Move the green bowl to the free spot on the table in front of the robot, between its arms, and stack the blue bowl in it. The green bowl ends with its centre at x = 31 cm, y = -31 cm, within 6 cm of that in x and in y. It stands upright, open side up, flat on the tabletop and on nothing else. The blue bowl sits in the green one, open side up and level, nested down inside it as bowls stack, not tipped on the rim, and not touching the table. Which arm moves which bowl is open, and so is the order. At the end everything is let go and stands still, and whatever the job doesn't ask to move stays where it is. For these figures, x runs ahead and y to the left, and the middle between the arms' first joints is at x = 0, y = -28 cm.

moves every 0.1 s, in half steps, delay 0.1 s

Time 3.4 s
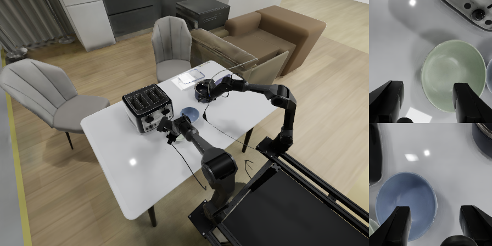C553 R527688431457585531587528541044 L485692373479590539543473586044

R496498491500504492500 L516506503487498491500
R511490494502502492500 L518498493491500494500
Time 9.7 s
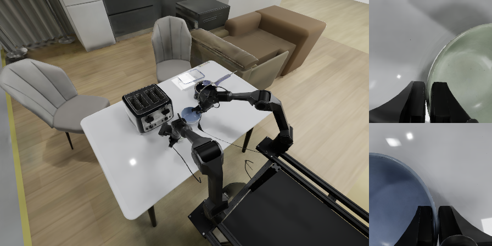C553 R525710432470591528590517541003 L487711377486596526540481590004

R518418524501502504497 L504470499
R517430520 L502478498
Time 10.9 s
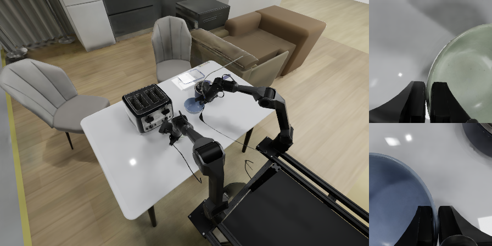C553 R529697437471592528590516541003 L487708376487596525540482590004

R503470505 L500490500
R501472504 L500492500
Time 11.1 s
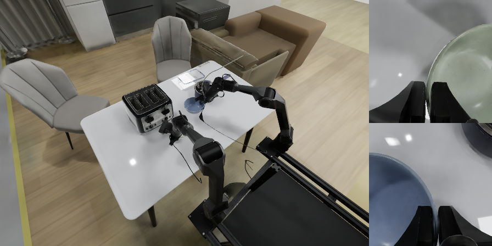C553 R529697437471592528590516541003 L487707376486596526540482590004

R501472504 L500496500
R501472504501502506498
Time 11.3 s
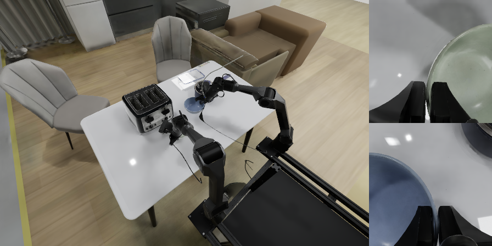C553 R529696437471592528590516541003 L487706376486596526539481590004

R501474504
R501474504
R501474504
R501474504
R501474504
R501476504
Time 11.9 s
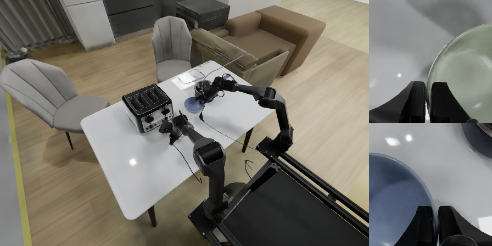C553 R529696437471592528590516541003 L487706376486596526539481590004

R501476504
R503476505
R501476504
R502476502
R501476504
R501476504
R502476502
R502476502 L514500501500506500497
R502476502 L530500502500510500497
R501476504 L556500503498518500497
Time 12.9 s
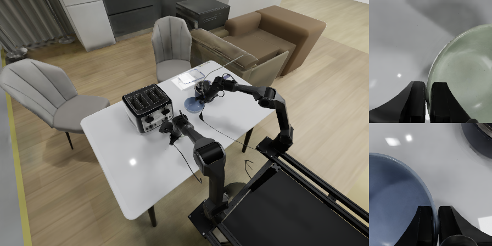C553 R529696437471591528590516541003 L490706377487596526542481589004

R502476502 L577504503498522500497
R502480502 L579506503498524500497
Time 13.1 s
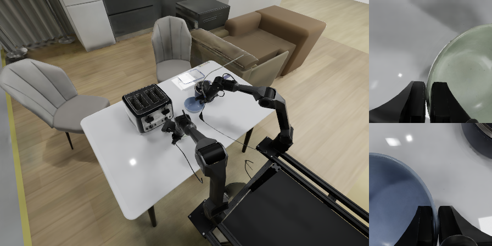C553 R529695437470591528590517541003 L495705377488596527546482587004

R502482502 L581506502500524500497
R501484504 L581506504500526500497
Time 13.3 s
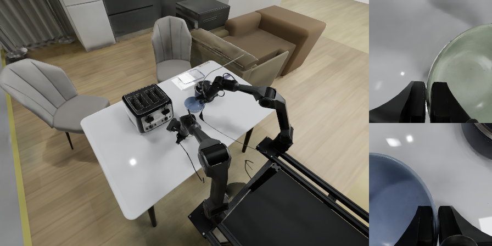C553 R529695437470591528590517541003 L501706377490596527551482584004

R502484502 L585504504500526500497
R502484502 L587506505500526500497
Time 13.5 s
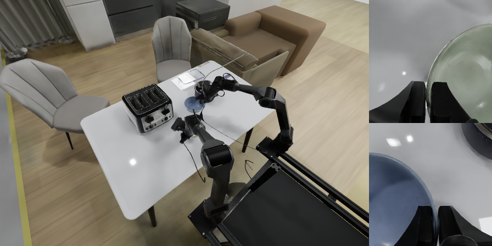C553 R529695437470591528590517541003 L508705377492596527558482580004

R502484502 L589510505500526498497
R502484502 L587512505500526498497
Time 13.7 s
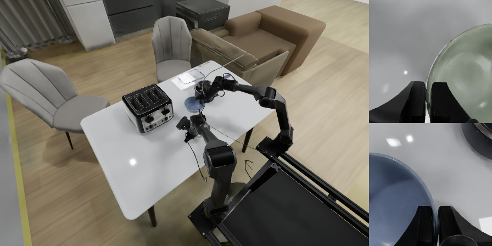C553 R529695437470591528590517541003 L516705378494596528563482575004

R502484502 L583526504500524500497
R501484504 L580540506500524498497
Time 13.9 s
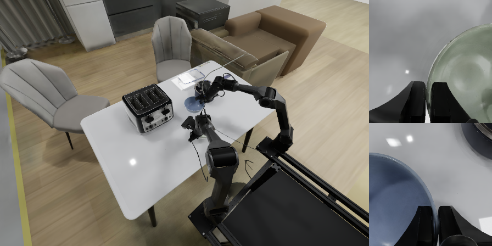C553 R529695437470591528590517541003 L522706378496596529569482570004

R502484502 L556538503500516498497
R502486502 L536544503500510500497
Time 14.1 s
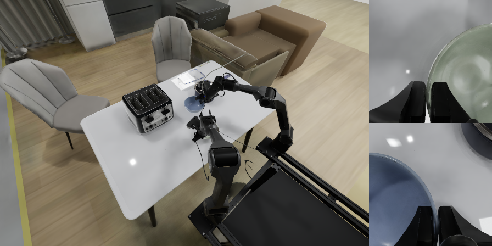C553 R529694437470591528590517541003 L529708378498595530573481565004

R502488502 L524552501498506500497
R502490502 L514552501
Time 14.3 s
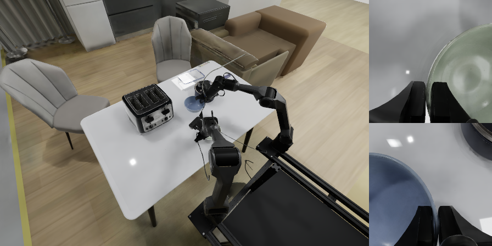C553 R529694437470591528590517541003 L530710379498595530574481564004

R502492502 L506546499
R500492502 L502534498
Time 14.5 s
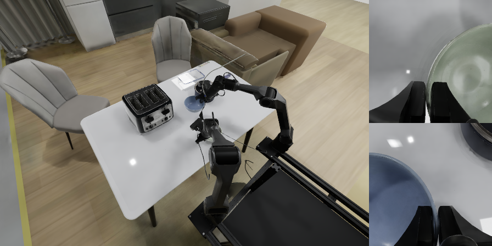C553 R530694437469591528590518540003 L531713379498595530575481564004

L500524498
L501524494496500499531
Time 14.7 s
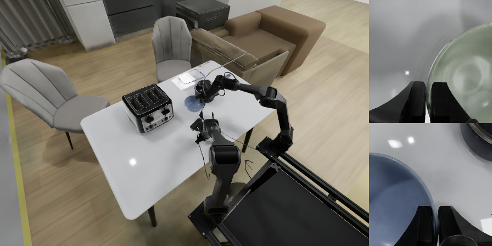C553 R530693437469591528590518540003 L531713379498595531575480564004

L499524494496500499531
L499524494496500499521
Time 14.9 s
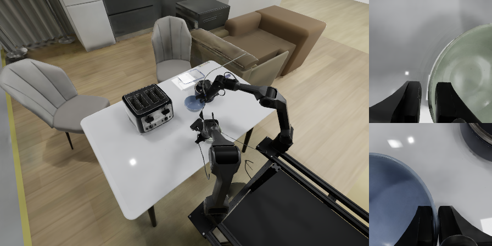C553 R530693437469591528590518540003 L531713379498595531575480564030

L499522494
L501522494
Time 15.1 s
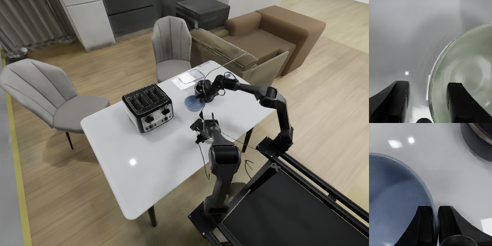C553 R529693437469591528590518540003 L531713379498595531575480564033

L501522494
L501520494
L501520494
L501522494
L500506490
L501490484
R508502489 L501464474
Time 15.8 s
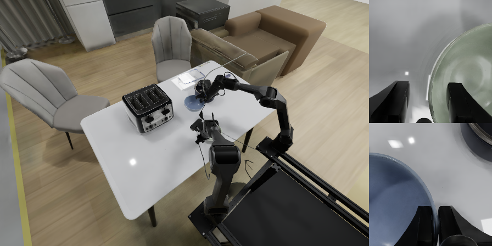C553 R530693437469591528590518540003 L531712378498595531575480564033

R515502476500496500498 L502444468
R528504452500492500498 L501446465498504502500
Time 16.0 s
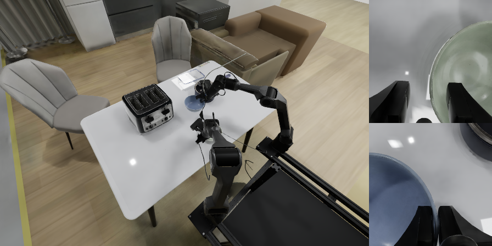C553 R531693436470591528590518540003 L531708377498595531575480563033

R533502435502490500498 L501454465504506503500
R529502436502490502498 L500474469503506505500
